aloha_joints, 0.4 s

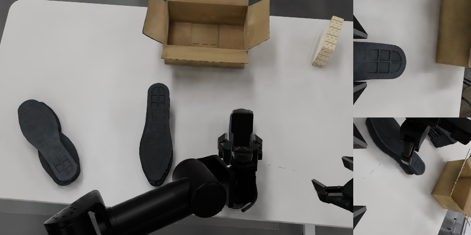R joints -39 -87 64 -119 -66 19 8, 417 -285 171, 51 49 -71, 70 -72 0, 79. L joints -36 1 -63 -71 74 15 66, 503 -97 56, 67 -2 -74, 8 -99 10, 62. Camera 142 6 1094, 36 5 -93, 15 -99 0
[-0.636, 0.010, -1.106, -1.241, 1.292, 0.261, 1.146, 0.58, -0.675, -1.518, 1.121, -2.073, -1.150, 0.325, 0.147, 0.74]

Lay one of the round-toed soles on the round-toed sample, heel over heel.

[-0.675, 0.010, -1.198, -1.177, 1.348, 0.183, 1.121, 0.25, -0.675, -1.518, 1.121, -2.073, -1.150, 0.325, 0.147, 0.75]
